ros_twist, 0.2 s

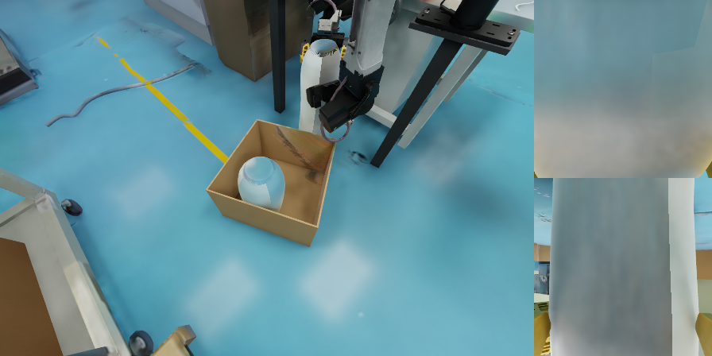R -164 -51 403, 48 77 -42, -86 51 -3, 94. L -103 10 424, -83 -41 -38, -44 90 -1, 94. Camera -707 -315 870, 34 37 -87, 65 -76 -7

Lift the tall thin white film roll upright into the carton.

right_twist: {linear: {x: -0.013, y: 0.000, z: 0.018}, angular: {x: 0.05, y: -0.04, z: 0.04}}
right_gripper: {position: 0.094}
left_twist: {linear: {x: 0.001, y: 0.019, z: 0.026}, angular: {x: 0.01, y: 0.05, z: -0.04}}
left_gripper: {position: 0.094}
